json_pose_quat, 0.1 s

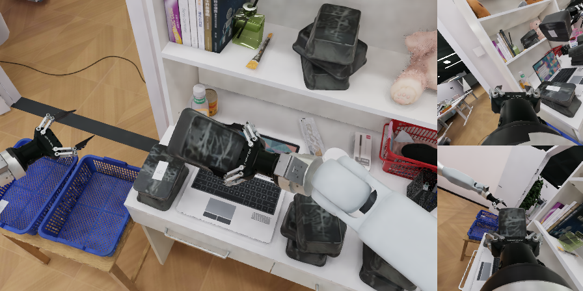R 506 72 365, 33 87 -37, 87 -13 47, 97. L 540 453 273, 88 -46 -13, -46 -72 -52, 82. Camera 87 -55 1003, 55 16 -82, 27 -96 0
{"right": {"position": [0.506, 0.072, 0.365], "rotation": [0.185, -0.535, -0.632, -0.529], "gripper": 0.097}, "left": {"position": [0.540, 0.453, 0.273], "rotation": [0.020, -0.652, 0.372, -0.661], "gripper": 0.082}}

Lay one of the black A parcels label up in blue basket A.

{"right": {"position": [0.500, 0.111, 0.365], "rotation": [0.203, -0.521, -0.604, -0.568], "gripper": 0.056}, "left": {"position": [0.551, 0.442, 0.269], "rotation": [-0.007, -0.634, 0.353, -0.688]}}
